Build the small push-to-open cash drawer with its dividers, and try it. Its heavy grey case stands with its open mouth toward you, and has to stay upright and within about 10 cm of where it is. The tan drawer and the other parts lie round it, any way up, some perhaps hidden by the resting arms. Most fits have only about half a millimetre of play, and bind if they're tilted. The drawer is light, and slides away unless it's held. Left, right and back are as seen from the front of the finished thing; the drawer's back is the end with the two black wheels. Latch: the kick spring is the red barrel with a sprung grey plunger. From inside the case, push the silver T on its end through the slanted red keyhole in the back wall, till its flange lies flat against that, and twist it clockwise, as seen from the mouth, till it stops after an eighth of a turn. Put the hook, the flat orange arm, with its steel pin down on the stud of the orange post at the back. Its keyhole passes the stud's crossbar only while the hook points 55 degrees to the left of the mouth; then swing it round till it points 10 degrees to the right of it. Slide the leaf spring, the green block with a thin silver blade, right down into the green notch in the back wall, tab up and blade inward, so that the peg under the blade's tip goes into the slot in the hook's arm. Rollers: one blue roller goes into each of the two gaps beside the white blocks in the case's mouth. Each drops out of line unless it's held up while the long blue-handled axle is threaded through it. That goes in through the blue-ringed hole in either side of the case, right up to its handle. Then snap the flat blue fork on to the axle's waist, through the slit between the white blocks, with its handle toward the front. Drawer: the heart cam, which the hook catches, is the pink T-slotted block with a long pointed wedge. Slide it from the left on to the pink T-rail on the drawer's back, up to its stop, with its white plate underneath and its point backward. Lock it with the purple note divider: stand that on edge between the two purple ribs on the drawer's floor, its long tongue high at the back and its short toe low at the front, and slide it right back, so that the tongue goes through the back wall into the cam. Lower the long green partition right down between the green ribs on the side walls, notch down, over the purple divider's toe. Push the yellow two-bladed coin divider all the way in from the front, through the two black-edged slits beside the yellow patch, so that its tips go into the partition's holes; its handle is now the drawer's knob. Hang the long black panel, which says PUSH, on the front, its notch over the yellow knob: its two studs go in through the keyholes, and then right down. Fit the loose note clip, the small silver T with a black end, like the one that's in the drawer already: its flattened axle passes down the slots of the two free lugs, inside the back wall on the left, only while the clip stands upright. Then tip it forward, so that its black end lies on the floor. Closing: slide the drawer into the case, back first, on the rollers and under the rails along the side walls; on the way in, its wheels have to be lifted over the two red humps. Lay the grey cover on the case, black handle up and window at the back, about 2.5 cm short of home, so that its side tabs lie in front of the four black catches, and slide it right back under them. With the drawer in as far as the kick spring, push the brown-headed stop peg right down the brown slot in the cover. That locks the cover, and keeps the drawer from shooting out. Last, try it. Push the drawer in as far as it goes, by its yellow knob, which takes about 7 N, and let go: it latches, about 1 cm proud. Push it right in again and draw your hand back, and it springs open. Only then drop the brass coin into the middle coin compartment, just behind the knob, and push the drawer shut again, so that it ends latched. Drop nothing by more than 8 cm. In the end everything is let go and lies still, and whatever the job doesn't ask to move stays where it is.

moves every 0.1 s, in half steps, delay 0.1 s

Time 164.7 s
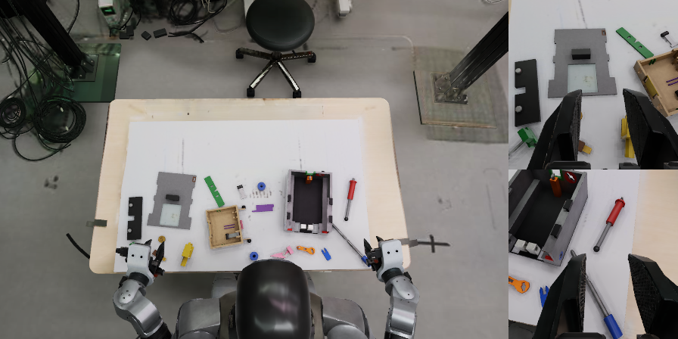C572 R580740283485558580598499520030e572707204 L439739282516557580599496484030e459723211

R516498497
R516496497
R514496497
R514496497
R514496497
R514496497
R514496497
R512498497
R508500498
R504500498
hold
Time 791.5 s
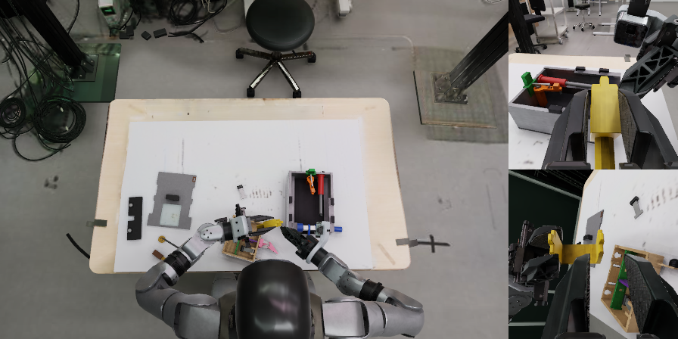C572 R522747291427525564543589513024e586710238 L518738293597512520520505402020e444719250

R494490504 L504486506
R494490504 L504486506
R494488504 L504488506
R494488504 L504492504
R494488504 L502496502
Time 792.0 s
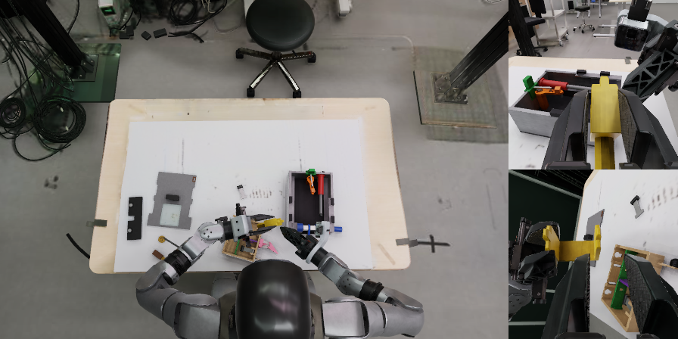C572 R522747291427526564543589513024e586710238 L519737293597511520520506402020e444719250

R494490504
R494490504
R496492504
R496492504
R496492504
R496492504
R496492504
R496494502
R496494500
R496496500
R498496500
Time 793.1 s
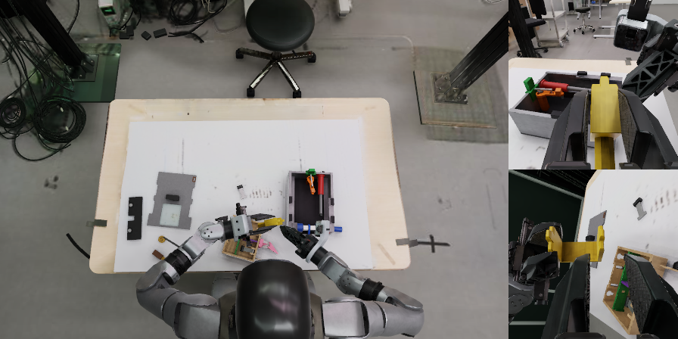C572 R522746292427525564543589514024e586710239 L519737294597511520520506402020e444719250

hold
hold
R488500511
R479502519
R483504515
R486510511500500500500
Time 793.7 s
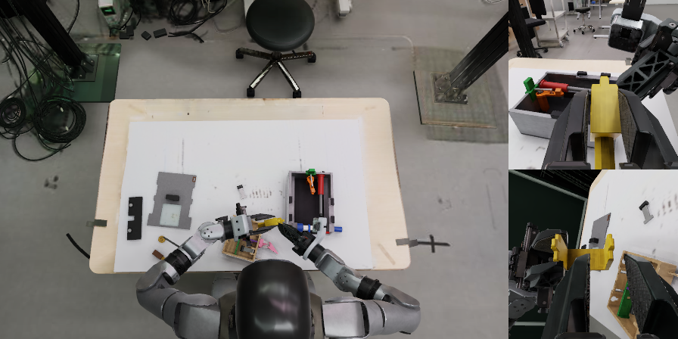C572 R519745294427523564542590516024e585711240 L519737294597511520520506402020e444719250

R486510511e486520497
R485508513e484522497
R489506513
R491506512
R490504508
